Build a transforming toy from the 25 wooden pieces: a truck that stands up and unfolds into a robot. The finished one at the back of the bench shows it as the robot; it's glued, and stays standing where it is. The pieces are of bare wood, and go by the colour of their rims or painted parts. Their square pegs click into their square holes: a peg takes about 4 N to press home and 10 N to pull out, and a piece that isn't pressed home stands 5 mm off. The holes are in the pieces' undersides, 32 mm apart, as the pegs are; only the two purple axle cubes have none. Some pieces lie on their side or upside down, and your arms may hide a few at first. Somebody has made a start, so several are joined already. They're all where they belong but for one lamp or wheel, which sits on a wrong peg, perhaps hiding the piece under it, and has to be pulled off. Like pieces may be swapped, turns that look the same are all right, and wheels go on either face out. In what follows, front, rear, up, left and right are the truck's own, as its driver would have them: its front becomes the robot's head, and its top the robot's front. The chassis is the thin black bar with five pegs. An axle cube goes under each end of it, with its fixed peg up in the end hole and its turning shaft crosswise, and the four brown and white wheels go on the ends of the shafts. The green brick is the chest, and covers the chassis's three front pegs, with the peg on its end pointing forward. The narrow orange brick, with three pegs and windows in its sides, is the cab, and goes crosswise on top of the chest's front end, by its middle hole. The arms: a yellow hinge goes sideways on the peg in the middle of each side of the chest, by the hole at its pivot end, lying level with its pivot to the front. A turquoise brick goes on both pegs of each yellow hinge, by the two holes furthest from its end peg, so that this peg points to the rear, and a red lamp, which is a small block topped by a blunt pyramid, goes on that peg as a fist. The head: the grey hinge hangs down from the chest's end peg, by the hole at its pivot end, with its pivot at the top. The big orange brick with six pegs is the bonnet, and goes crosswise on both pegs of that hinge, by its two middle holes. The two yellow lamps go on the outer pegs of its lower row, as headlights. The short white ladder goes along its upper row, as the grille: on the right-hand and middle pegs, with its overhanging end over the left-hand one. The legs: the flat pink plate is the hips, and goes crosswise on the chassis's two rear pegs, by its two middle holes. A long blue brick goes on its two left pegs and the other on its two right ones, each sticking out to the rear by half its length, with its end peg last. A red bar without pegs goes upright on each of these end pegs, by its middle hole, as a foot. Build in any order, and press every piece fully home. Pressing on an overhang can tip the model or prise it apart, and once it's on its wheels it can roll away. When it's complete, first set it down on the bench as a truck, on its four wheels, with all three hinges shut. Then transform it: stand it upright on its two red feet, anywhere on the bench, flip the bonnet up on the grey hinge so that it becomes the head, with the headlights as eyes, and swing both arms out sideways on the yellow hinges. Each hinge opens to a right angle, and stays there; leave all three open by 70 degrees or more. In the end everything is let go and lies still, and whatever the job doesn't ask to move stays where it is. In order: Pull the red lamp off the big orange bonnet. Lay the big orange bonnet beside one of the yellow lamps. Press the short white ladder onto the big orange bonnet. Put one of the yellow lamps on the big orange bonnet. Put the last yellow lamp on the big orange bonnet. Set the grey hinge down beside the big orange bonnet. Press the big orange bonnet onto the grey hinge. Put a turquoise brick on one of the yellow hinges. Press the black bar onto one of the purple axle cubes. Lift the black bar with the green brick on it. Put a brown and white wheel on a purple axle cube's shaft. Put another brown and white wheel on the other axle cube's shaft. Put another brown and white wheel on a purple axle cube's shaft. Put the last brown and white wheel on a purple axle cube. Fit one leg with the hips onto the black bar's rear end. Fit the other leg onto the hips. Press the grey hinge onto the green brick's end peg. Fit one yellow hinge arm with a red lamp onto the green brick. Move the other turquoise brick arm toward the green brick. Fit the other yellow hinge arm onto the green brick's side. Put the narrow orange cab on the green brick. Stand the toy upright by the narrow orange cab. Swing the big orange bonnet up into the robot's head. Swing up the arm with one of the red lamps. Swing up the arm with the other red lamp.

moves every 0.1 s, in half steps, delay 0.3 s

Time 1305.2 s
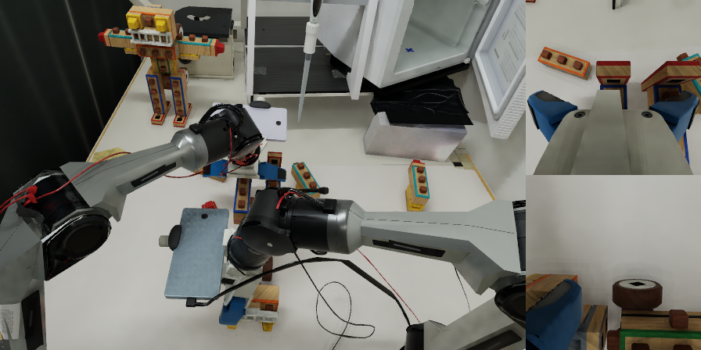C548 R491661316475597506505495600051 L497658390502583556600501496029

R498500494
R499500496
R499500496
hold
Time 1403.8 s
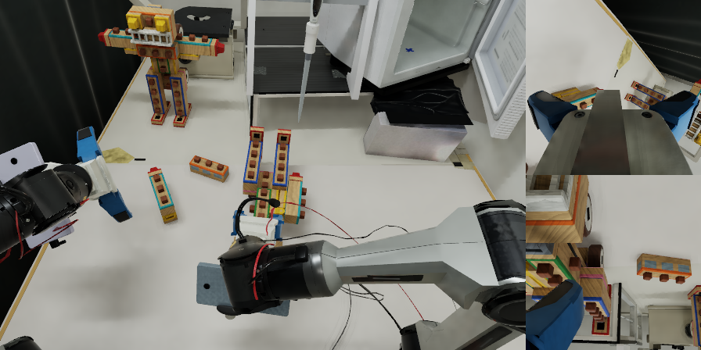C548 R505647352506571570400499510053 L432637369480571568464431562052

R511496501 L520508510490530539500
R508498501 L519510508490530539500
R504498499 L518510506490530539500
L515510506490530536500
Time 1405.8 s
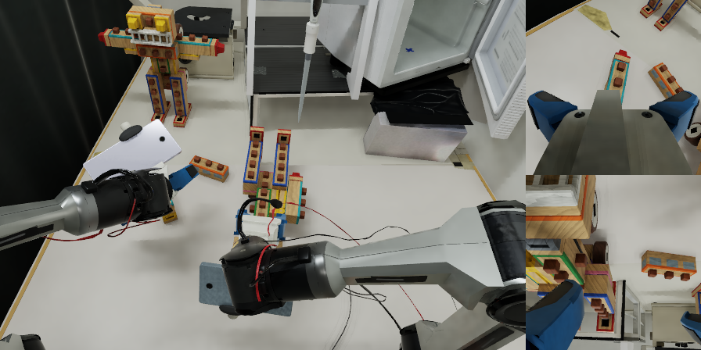C548 R506646352507571570401499511053 L451654372474571565578476557052

L502502503495518527500
L502502503495520527500
L500500503496514521500
L496496501498506514500
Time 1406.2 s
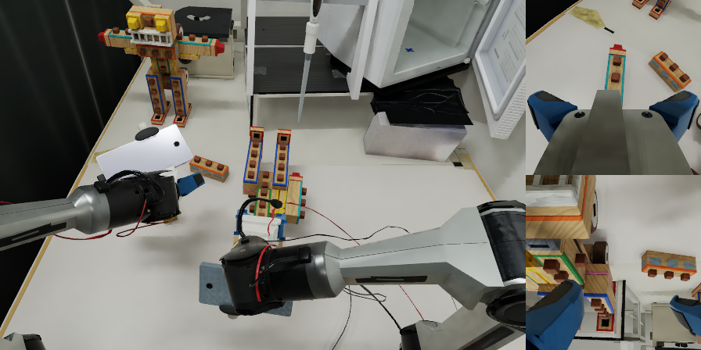C548 R506646352507571570401499511053 L453656372474571565587488548052

L494492502502502509500
L491490502502500506500
L490490500502498506500
L490490500502498506500
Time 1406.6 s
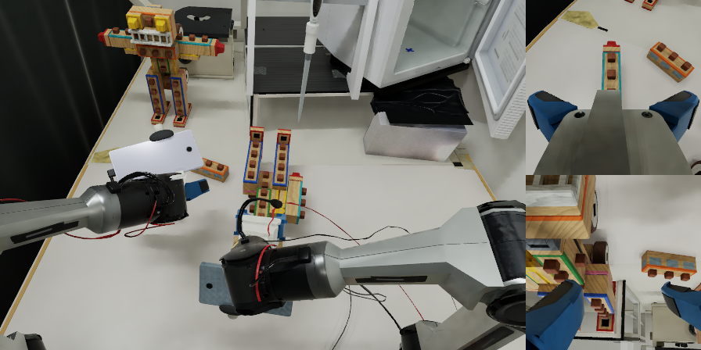C548 R506646352507571570401499511053 L454658372473571565591496541052

L493492501
L496496501
hold
hold
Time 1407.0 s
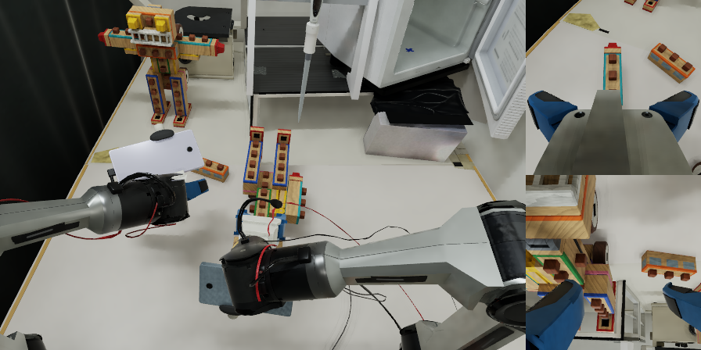C548 R506646352507571570401499511053 L454657372472570565591498541052

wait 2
R499518508 L496516508
R498532514502498499500 L493530513
R497538515 L493536513
R494542515 L493538511
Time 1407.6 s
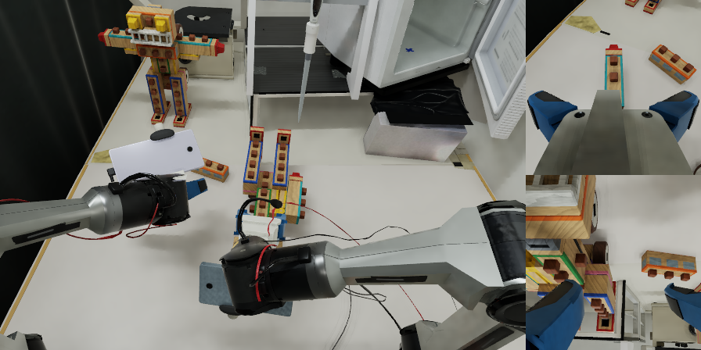C548 R506646352507571570401499511053 L453657372471570566591499542052

R494540515 L495534509
R493536513 L495530509
R494532512 L496528508
R495530509 L498526507
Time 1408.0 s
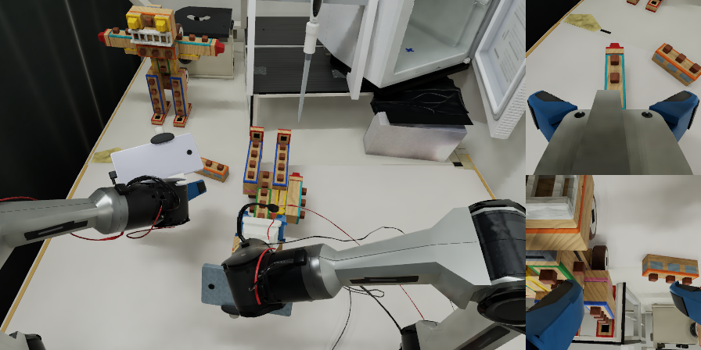C548 R507650353507570571401499511053 L452660374470569566591499542052

R496530508 L497526505
R496530508 L498524504
R496528508499496498500 L498524504
R498524507 L498518501
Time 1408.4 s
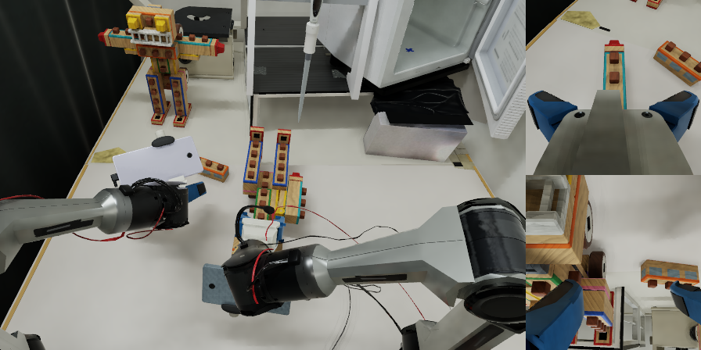C548 R507654355507570571401499511053 L452664376471569566591499542052

R498518504 L498514501
R497516502 L499512498
R497514502 L499510498
R498514501 L499510498
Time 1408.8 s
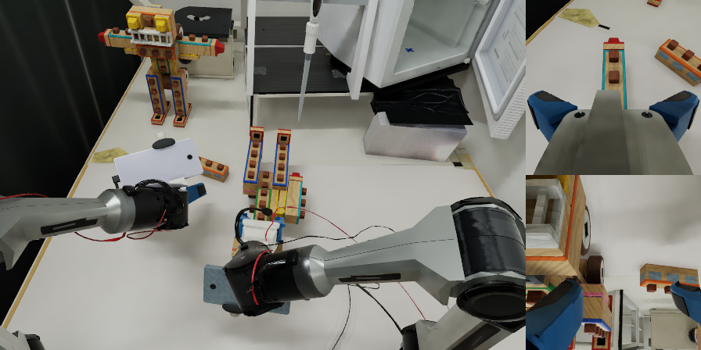C548 R507656356506570572401498510053 L451666377471569566591499542052

R498514501 L498510497
R497512500 L499508496
R499508498 L499504498
hold
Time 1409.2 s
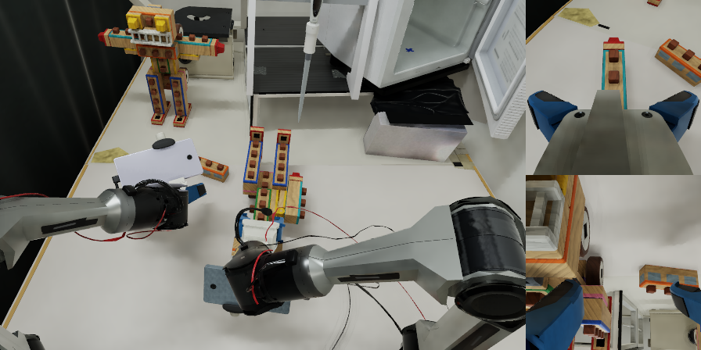C548 R506656357506570572400499510053 L451666377471569566591499542052

hold
hold
hold
R500500500500500500460 L500500500502500499460
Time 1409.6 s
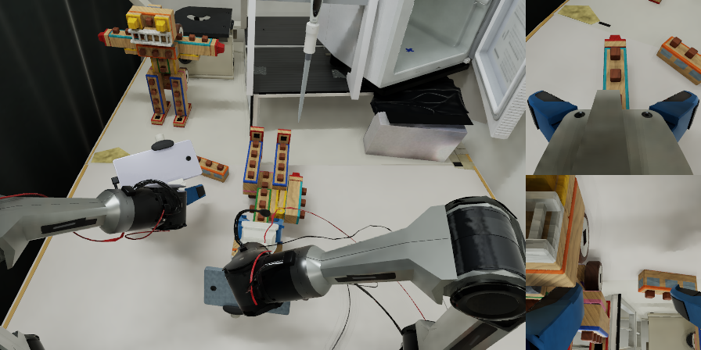C548 R506658357506570571400499509053 L451667377471570566591499542052

R500500500500500500460 L502500499502500499460
R500500500500500500463 L500498500502500499462
R498500501500500500472 L500498500500500500471
R500500500500500500472 L500498500500500500471
R500500500500500500472 L500498500500500500471
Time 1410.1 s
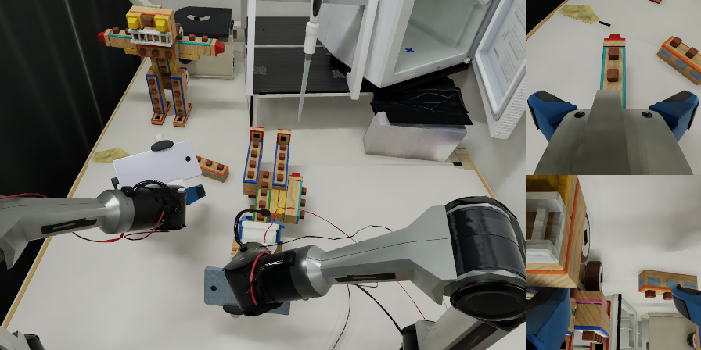C548 R506658357506570571400499509029 L451667377471570566591498542029

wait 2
R501492504493500501490 L500474500
R501482507484500502490 L498450501
R501476512478500502490 L500448516505500483490
R502472509474500503490 L499454528510500467490
R501472507472500504490 L500472533513500455490
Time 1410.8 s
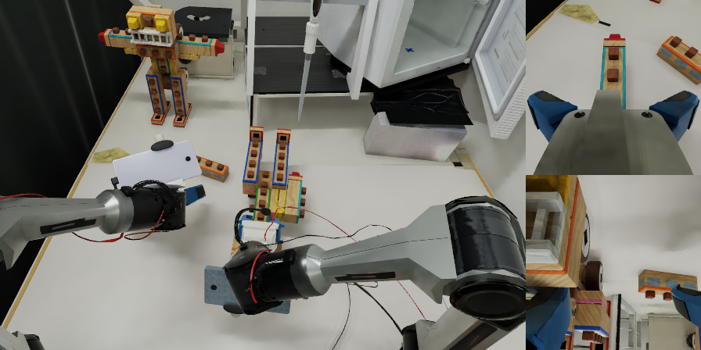C548 R506657357506571570400500509029 L451667377472570566591498541029

R501472507472500504490 L505486529513502452490
R499472506472498504490 L512490521513502452490
R498470504471498505490 L516486518514502450490
R500468503471498505490 L518478514514502450490
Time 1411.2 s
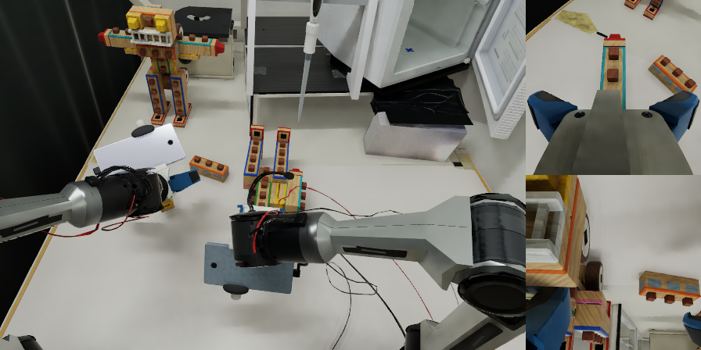C548 R507653361506579561400500509029 L449661380482571568589482542029

R499468506471498505490 L522472508516504449490
R497476500478498505490 L524468501516504449490
R496486495487498503490 L530466497515504448490
R497492492494498502490 L539466492512508447490
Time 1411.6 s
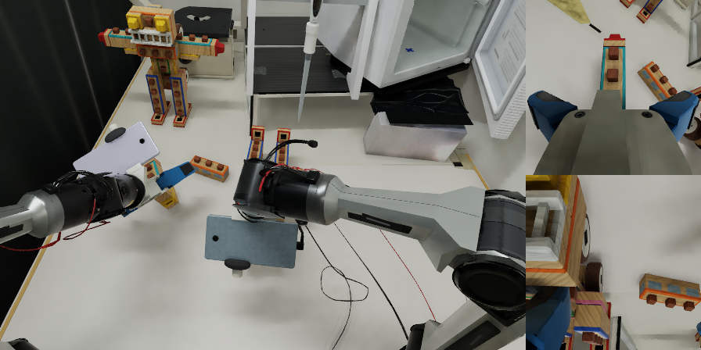C548 R507649363505587549400500509029 L450661382500569572581458540029

R495494491 L548466490509510447490
R495494491 L558468490506514447490
R495494491 L565468489504514446490
R495494494 L573472489502518448490
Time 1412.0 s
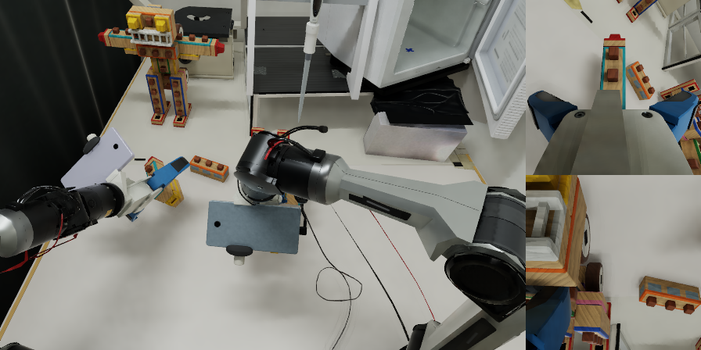C548 R507648364504590544400500509029 L453659380519562576567435536029

R496496495 L575478489498518448490
R496496498 L575482492495520448490
R496496498 L573482496493520449490
R496496498 L569480497492518448490
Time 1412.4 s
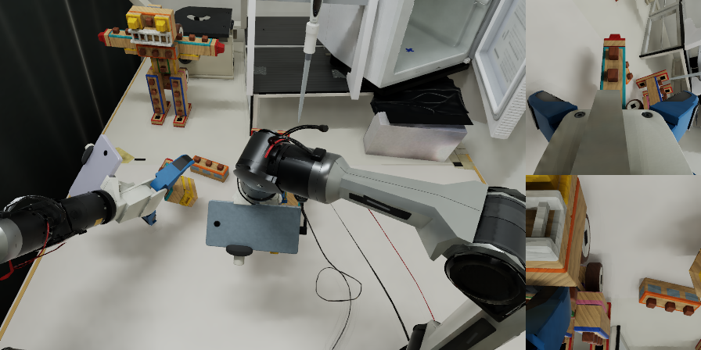C548 R507647364504590543400500509029 L460657378537555575553421531029

L564478498490518449490
L558468500492516448490
L549462504495512448490
L533462507499508460490
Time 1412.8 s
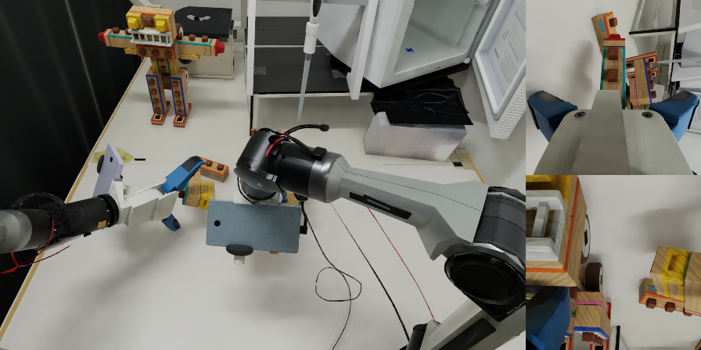C548 R507647364504591542400500509029 L472658376559545566532411532029

L526462510502504473490
L521464514504500479490
L521466517504500482490
L524468514504500482490
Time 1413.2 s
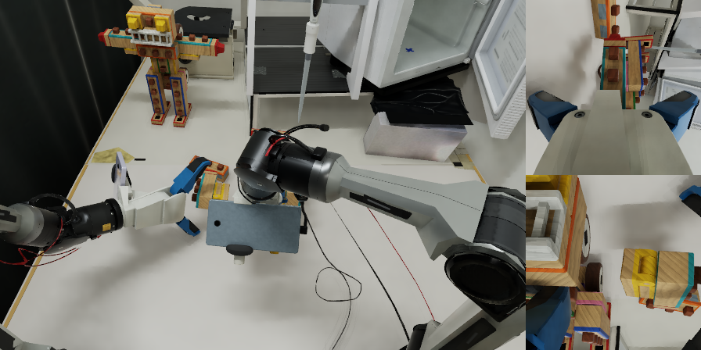C548 R507647364504591542400500509029 L479657374573535559515408536029

L524470511503500485490
L524470511503500485490
L519472511503500485490
L514472512503498488490
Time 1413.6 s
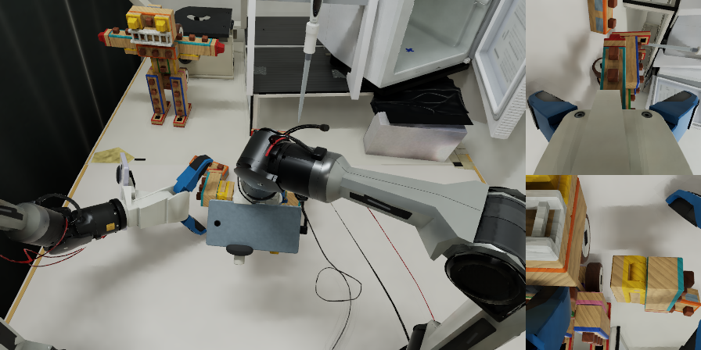C548 R507647364504591542400500509029 L482656374575531559510407536029

L509474511504498489490
L507474512505498491490
L504476512504498492490
L505478509504498492490
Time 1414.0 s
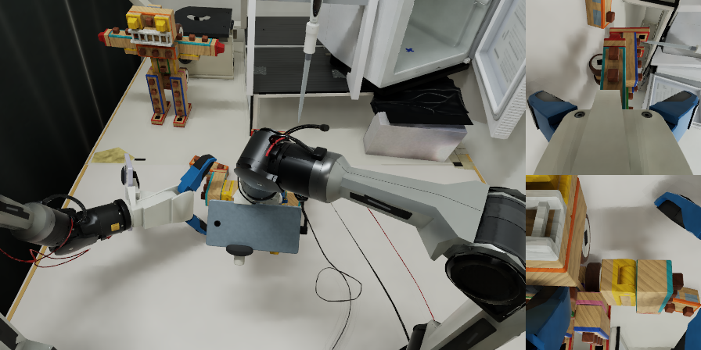C548 R507647363504591542400500509029 L484655375576529558508407537029

L503480508502500493490
L503486508
L501492504
hold
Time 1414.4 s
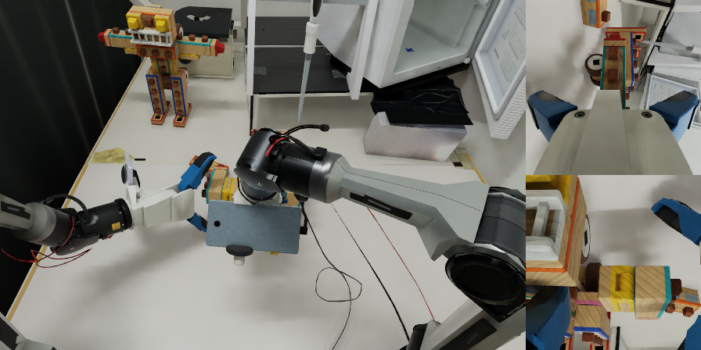C548 R507647363504591542400500509029 L485653375576527559506407535029

hold
hold
L508502501
L515506503498504501490
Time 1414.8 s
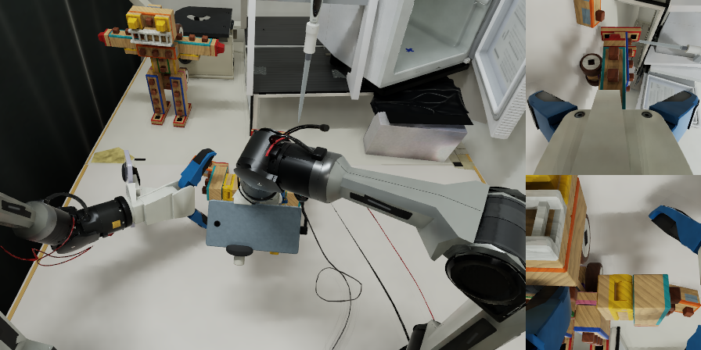C548 R507647363504591542400500509029 L485652376576525559504406535029

L514504504
L512506506500504503490
L514510504
L517512502498504504490
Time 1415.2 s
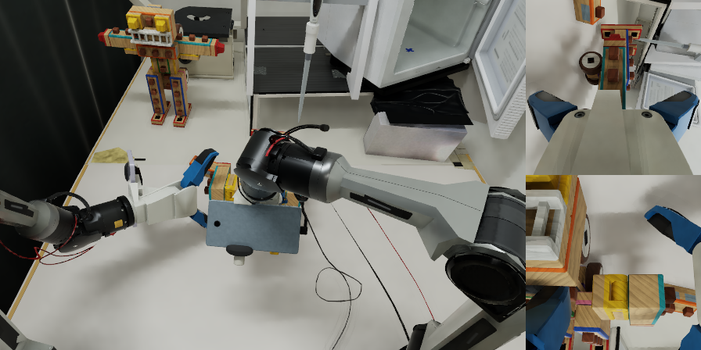C548 R507647363504591542400500509029 L487652376577525558504406535029

L515514503498504504490
L513514507
L511514507
L505512503
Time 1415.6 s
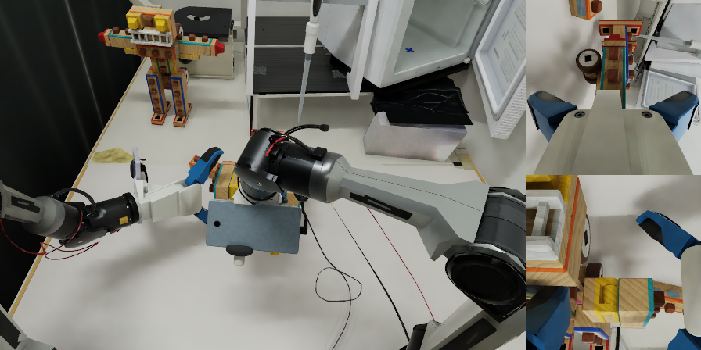C548 R507647363504591542400500509029 L489652377579525557504406535029

L501510504
L497510505
L497508505
L497508505
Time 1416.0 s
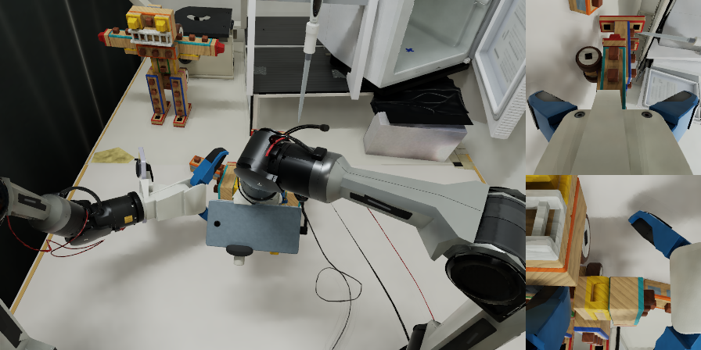C548 R507647363504591542400500509029 L491652377580525555505406535029

L497508505
L497506502
L498504501
hold
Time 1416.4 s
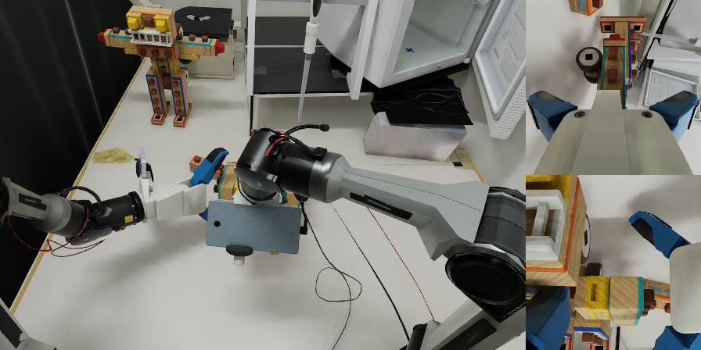C548 R507647363504591542400500509029 L491653378579525555505407535029

hold
hold
L506500498
L512500499500498503490
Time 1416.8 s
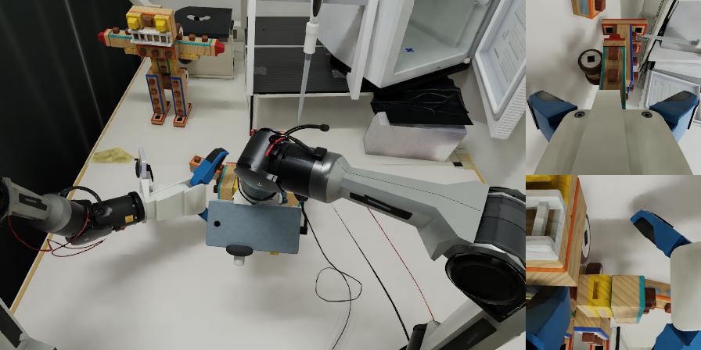C548 R507647363504591542400500509029 L491654378579526556506407536029

L516498498
L513498497
L509496495
L506496495
L505496493
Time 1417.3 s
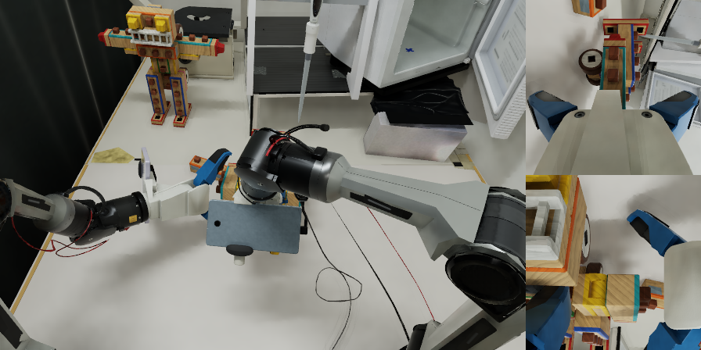C548 R507647363504591542400500509029 L492654378578528557507407536029

L505496493
L505496493
L505496493
L505498493
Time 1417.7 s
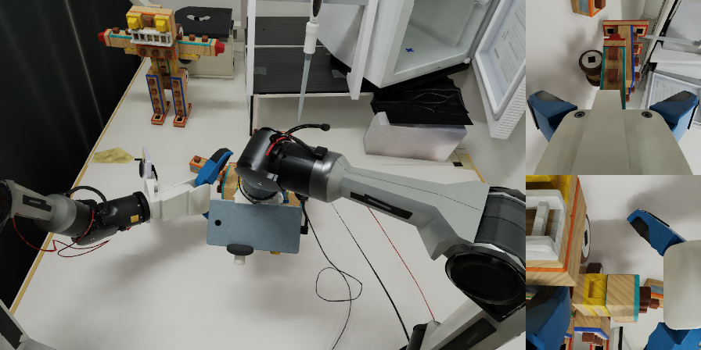C548 R508647363504591542400500510029 L493654378577528557507407536029

L505498496
L505496496
L505496496
L505498496
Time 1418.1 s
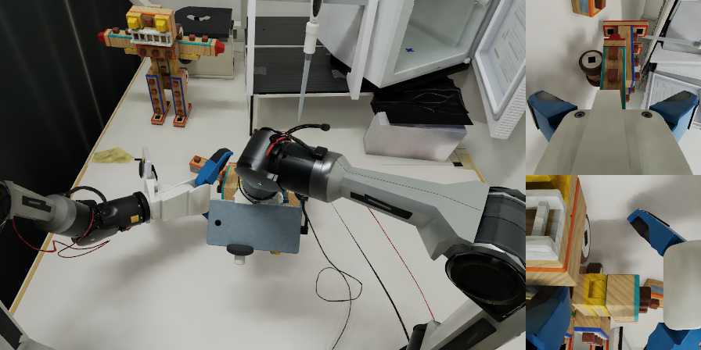C548 R508647363504591542400500510029 L493654378577528557507407536029

L505498496
L505498496
L503498498
L503498498
L503498498
L503498498
L503498498
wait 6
L494498499
L490498500
L484498502
L481500502
R501500504 L479502506
R501500504 L483502508
R501500504 L483504508
R501500504 L483506511
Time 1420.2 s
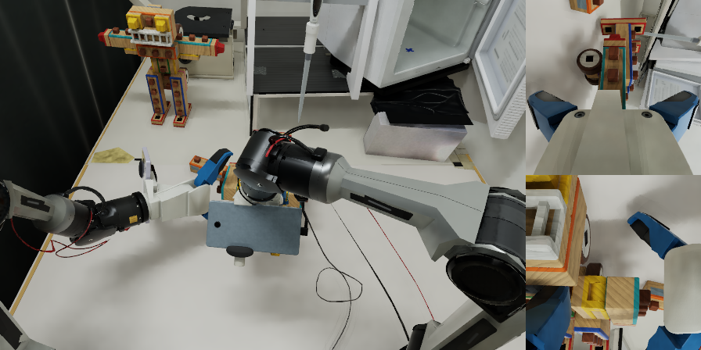C548 R508647363505591541400501510029 L493653377578527556507407535029

R501500504 L483506511
L485506510
L486506511
L486504511
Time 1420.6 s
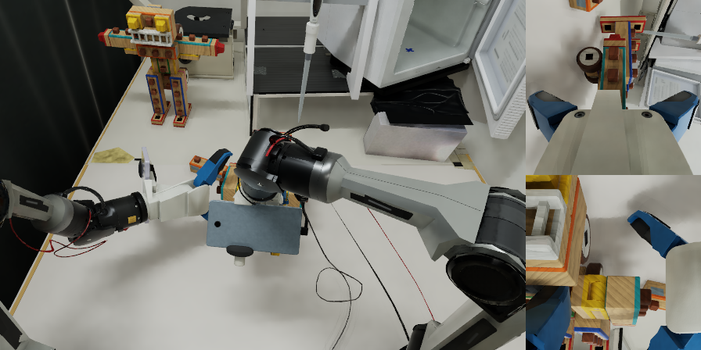C548 R508647363505591541400501510029 L493653377579526555507406535029

L489504509
L492506506
L495506504
L497506502
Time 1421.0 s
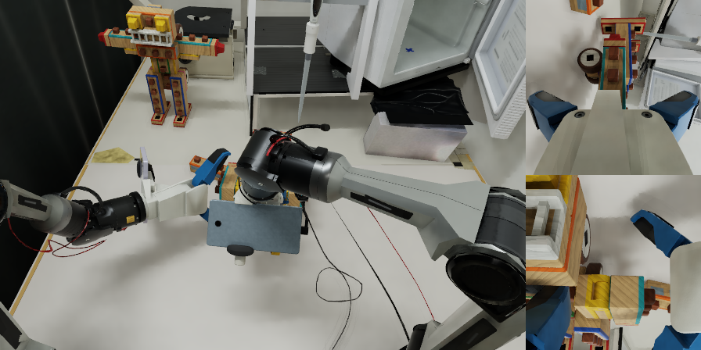C548 R508647363504591542400500510029 L492653377579526556507407535029

L498504501
hold
hold
hold
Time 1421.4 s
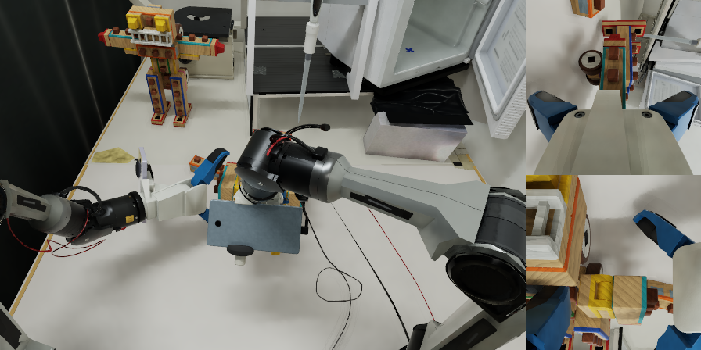C548 R508647363504591542400500509029 L491653378578527556507407535029

hold
L504498499
L506496498
L508498497
L506498495
L505500496
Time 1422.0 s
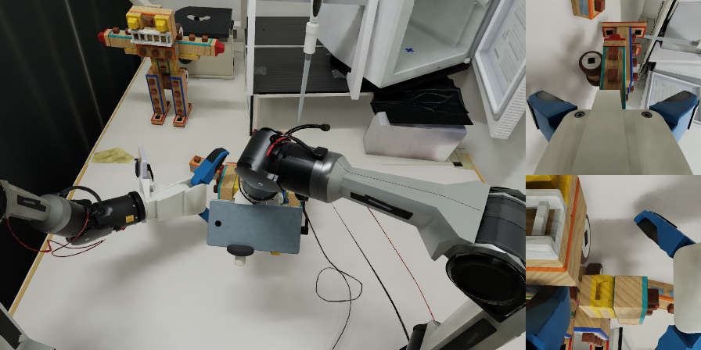C548 R508647363504591542400500509029 L491653378578527557507407536029

L505502496
L505502496
L505502496
L503502498
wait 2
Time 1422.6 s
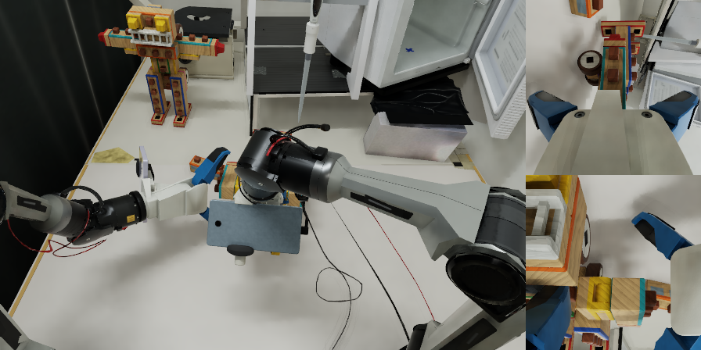C548 R508647363504591542400500509029 L491653378578527557507407535029

hold
hold
L500504500
hold
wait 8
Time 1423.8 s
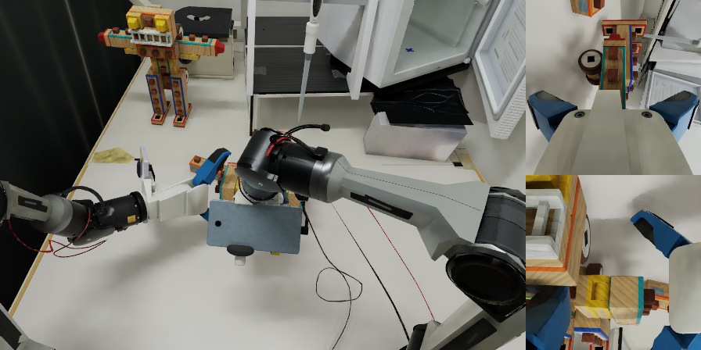C548 R508647363504591542400500509029 L492653378578528557507407536029

L510498500500502497490
L520496500
L520494500
L513490500
L510490497
L511488494
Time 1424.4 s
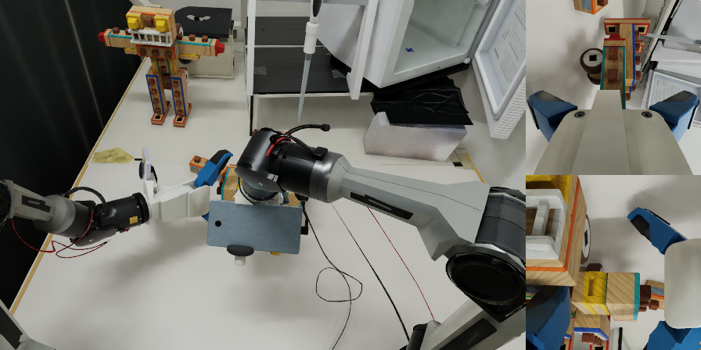C548 R508647363504591542400500509029 L493654377578528556507407537029

L511486491
L510484490
L509484488
L510482487
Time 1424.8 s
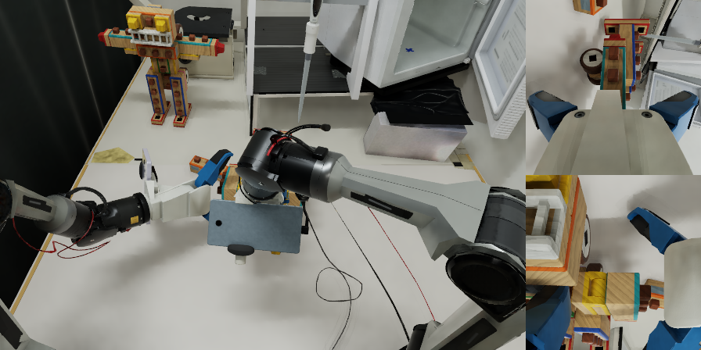C548 R508647363504591542400500509029 L493654378578528557507407536029

L511484491
L511488494
L510488497
L512490499
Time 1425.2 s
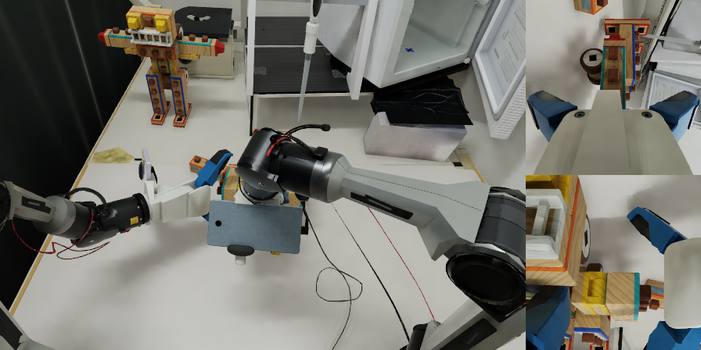C548 R508647363504591542400500509029 L493654377577528557507407537029

L511492501
L512494503
L512494506
L512496509
L512496509
L512496509
L509494505
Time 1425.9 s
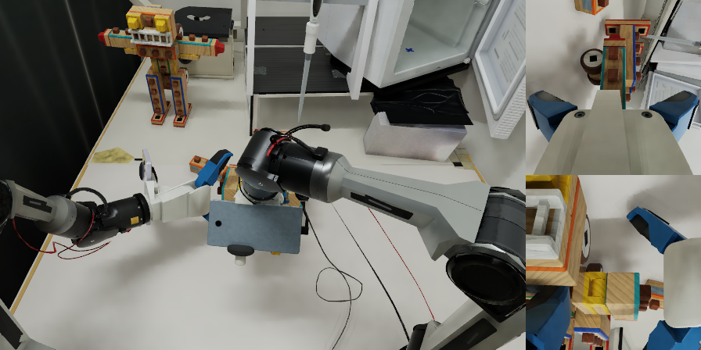C548 R508647363504591542400500510029 L493655378577528557506407537029

L510492503
L507492499
L509490498
L508488497
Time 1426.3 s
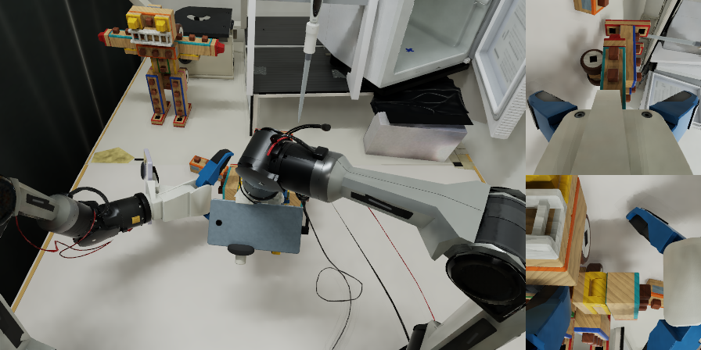C548 R508647363505591542401500510029 L493655378578527557506407537029

L508486494
L508488494
L508488494
L509488495
L508488497
L508488497
L508488497
L508490497
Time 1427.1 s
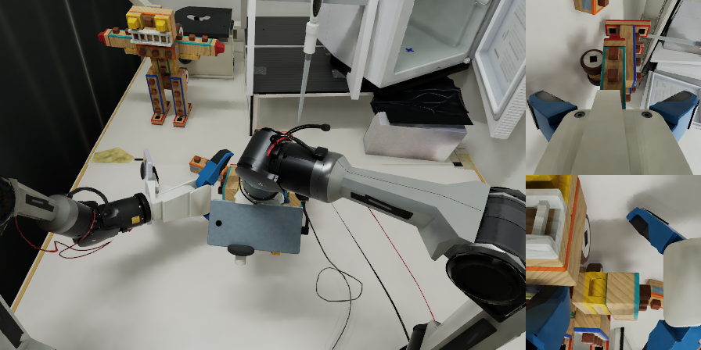C548 R508647363505591542401501510029 L493655378578528557506407537029

L508490497
L508490497
L508490497
L506490498
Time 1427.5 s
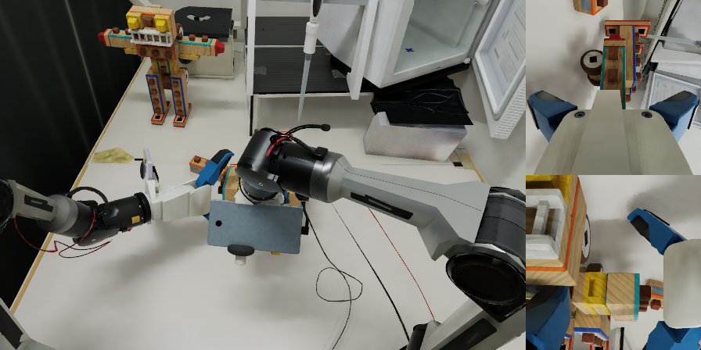C548 R508647363505591542400501510029 L493655378577528557507407537029

L506492498
L506492498
L506492498
L504492499
L504492499
L504492499
L504492499
L503492500
L503492500
L503494498
L502494499
L502494499
L503494498
L502494499
L502494499
L502494499
L502494499
L502496499
L502496499
L502496499
L502496499
L502496499
L502496499
L496496501
L490496500
L484498502
L481504502
R504502505 L481504505
R509502505 L485504507
